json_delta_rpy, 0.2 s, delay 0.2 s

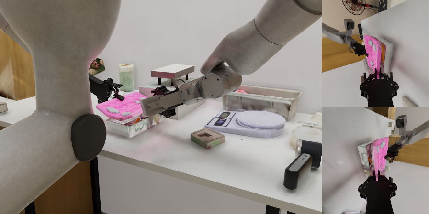R 274 -49 77, 19 89 -41, 0 42 91, 7. L 275 79 77, 21 -89 -41, -1 42 -91, 6. Camera -434 -532 325, 81 52 -28, 54 -84 0

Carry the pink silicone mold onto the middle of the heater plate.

{"right": {"position": {"x": 0.4, "y": 0.1, "z": 18.4}, "rotation": {"roll": 0.3, "pitch": -0.2, "yaw": 0.4}, "grip": 0.00}, "left": {"position": {"x": 0.1, "y": 0.0, "z": 17.8}, "grip": 0.00}}
